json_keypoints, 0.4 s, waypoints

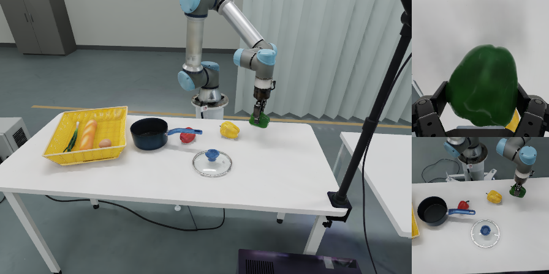R 230 449 101, -1 0 -100, 98 20 -1, 79. Camera 1254 875 720, -67 -48 -56, -58 81 0
{"arm": {"points": [231.0, 448.3, 220.6, 181.9, 438.9, 100.9, 278.6, 458.5, 100.4]}}

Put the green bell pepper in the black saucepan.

{"arm": {"points": [322.5, 327.2, 249.0, 298.1, 327.7, 128.0, 356.5, 327.9, 130.3]}}
